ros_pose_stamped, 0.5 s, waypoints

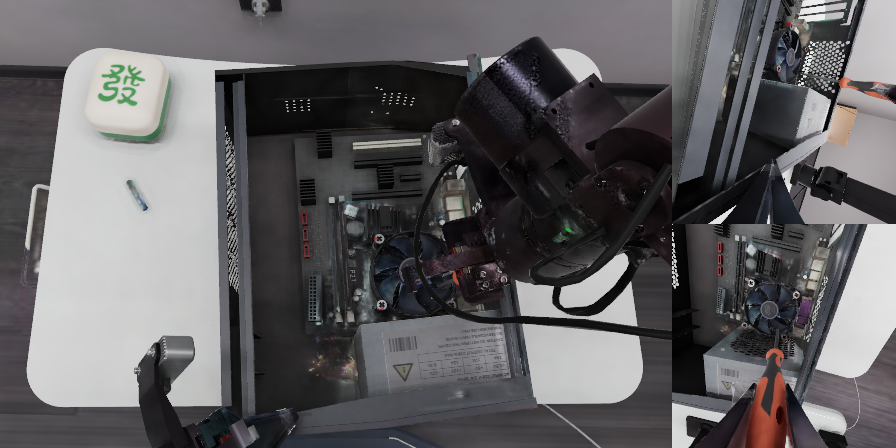R 251 -124 240, 2 9 -100, 26 -96 -8, 22. L 131 43 180, 39 -74 -55, 28 -48 83, 0. Camera 158 5 706, 27 -2 -96, -1 -100 1
right_pose: {position: {x: 0.2511, y: -0.1239, z: 0.2396}, orientation: {x: -0.990, y: -0.130, z: -0.016, w: 0.043}}
right_gripper: {position: 0.0224}
left_pose: {position: {x: 0.1312, y: 0.0427, z: 0.1797}, orientation: {x: 0.853, y: 0.222, z: 0.110, w: 0.460}}
left_gripper: {position: 0.0000}

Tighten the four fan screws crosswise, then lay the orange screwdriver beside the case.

right_pose: {position: {x: 0.2353, y: -0.1444, z: 0.2385}, orientation: {x: -0.771, y: -0.635, z: -0.040, w: 0.029}}
right_gripper: {position: 0.0000}
left_pose: {position: {x: 0.1266, y: 0.0534, z: 0.1597}, orientation: {x: 0.872, y: 0.221, z: 0.108, w: 0.422}}
